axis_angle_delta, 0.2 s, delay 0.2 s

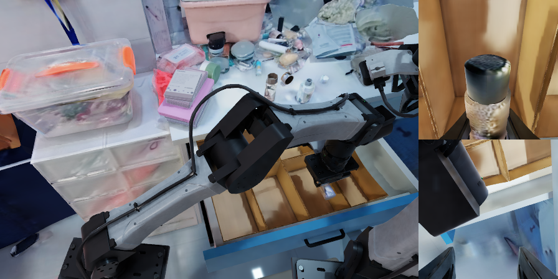R 313 -324 188, 11 -6 -99, 99 4 10, 50. L 242 -228 -41, -4 -4 -100, 36 -93 3, 26. Camera -89 2 567, 59 9 -80, 10 -99 -5

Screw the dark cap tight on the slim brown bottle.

right position: 0.8 -0.2 0.3; rotation: -0.14 -0.99 -0.01 1.8; gripper: 5.0
left position: -0.5 0.3 -6.1; rotation: 0.97 -0.08 -0.23 1.5; gripper: 1.5
